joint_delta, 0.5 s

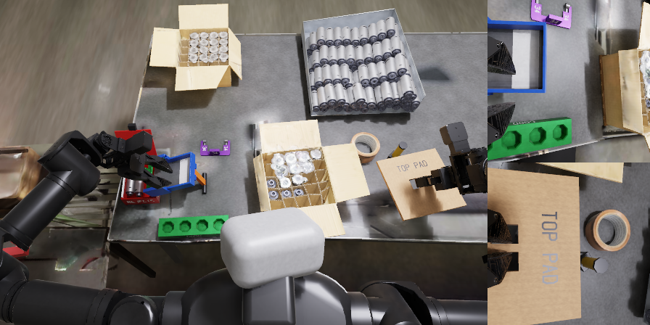R joints 44 -89 -63 -105 -95 83 -2, 395 -478 192, 33 8 -94, 23 -97 0, 10. L joints 80 97 78 -110 40 21 -65, 416 273 176, 4 -59 -81, -100 -5 -1, 33. Camera -38 29 1153, 46 2 -89, 1 -100 -1

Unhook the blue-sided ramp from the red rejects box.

R535413554439104338106490 L534498472539477443517499
